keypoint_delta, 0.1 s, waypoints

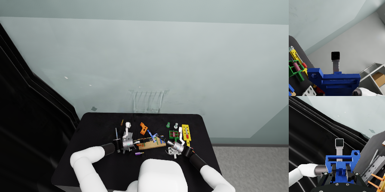R 128 1000 554, -88 -26 39, -1 84 55, 20. L 77 1015 532, 98 -10 16, 1 -84 -54, 67. Camera 1197, 2 71 70, 100 -3 0

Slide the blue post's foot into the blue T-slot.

R499500499500517512501483490 L508498503501497495501504500
